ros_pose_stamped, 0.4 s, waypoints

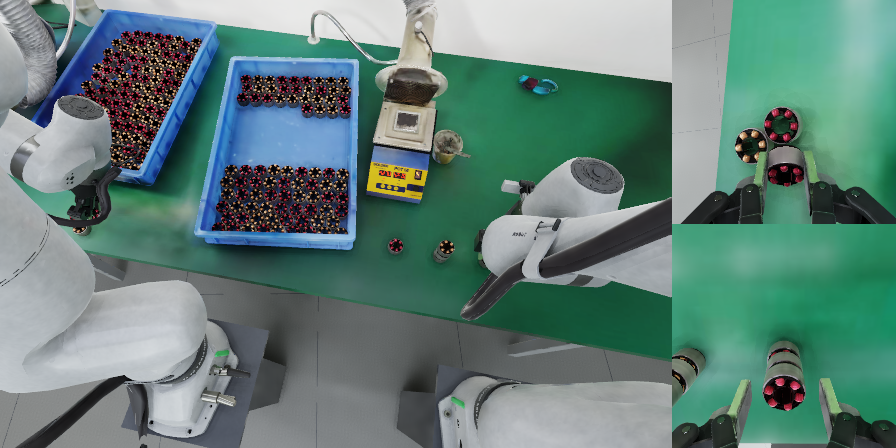R 320 -303 62, -1 0 -100, 1 -100 0, 63. L 263 663 29, -27 40 -87, 96 11 -25, 34. Camera -2 -3 831, 40 8 -91, 19 -98 0
right_pose: {position: {x: 0.3200, y: -0.3026, z: 0.0617}, orientation: {x: -1.000, y: -0.007, z: 0.004, w: 0.002}}
right_gripper: {position: 0.0625}
left_pose: {position: {x: 0.2626, y: 0.6632, z: 0.0287}, orientation: {x: -0.664, y: -0.704, z: -0.055, w: 0.247}}
left_gripper: {position: 0.0341}

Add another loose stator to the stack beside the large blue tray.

right_pose: {position: {x: 0.3391, y: -0.3290, z: 0.1163}, orientation: {x: -1.000, y: -0.021, z: 0.003, w: -0.001}}
right_gripper: {position: 0.0551}
left_pose: {position: {x: 0.2771, y: 0.6414, z: 0.0940}, orientation: {x: -0.689, y: -0.678, z: -0.048, w: 0.251}}
left_gripper: {position: 0.0000}
